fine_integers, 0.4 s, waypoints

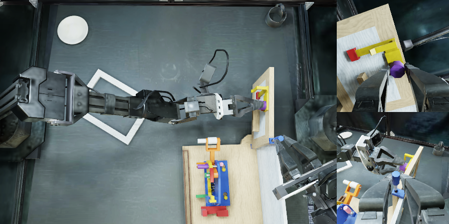R -57 -249 225, 88 41 -25, 42 -91 0, 11. L 46 -223 151, 13 -99 5, -24 2 97, 22. Camera -122 3 857, 20 0 -98, 1 -100 0
-5726,-24903,22455,-22399,-4957,-17301,1101,4602,-22311,15074,15215,-805,2963,2191

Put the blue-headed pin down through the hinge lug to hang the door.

-5737,-24903,22422,-22398,-4964,-17315,0,4286,-22302,15326,15186,-965,3009,1068
